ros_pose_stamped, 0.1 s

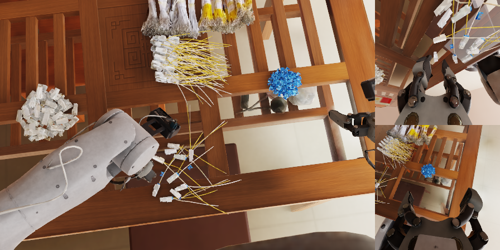R 454 -346 157, 78 22 -58, 26 -96 -1, 121. L 385 126 41, 0 -1 -100, -76 -65 1, 22. Camera 193 41 979, 29 -3 -96, -12 -99 0
right_pose: {position: {x: 0.4538, y: -0.3464, z: 0.1568}, orientation: {x: -0.881, y: -0.116, z: -0.453, w: 0.066}}
right_gripper: {position: 0.1206}
left_pose: {position: {x: 0.3849, y: 0.1260, z: 0.0405}, orientation: {x: 0.909, y: -0.417, z: 0.000, w: 0.004}}
left_gripper: {position: 0.0223}

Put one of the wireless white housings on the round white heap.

left_pose: {position: {x: 0.3861, y: 0.1280, z: 0.0343}, orientation: {x: 0.909, y: -0.417, z: 0.000, w: 0.002}}
left_gripper: {position: 0.0220}
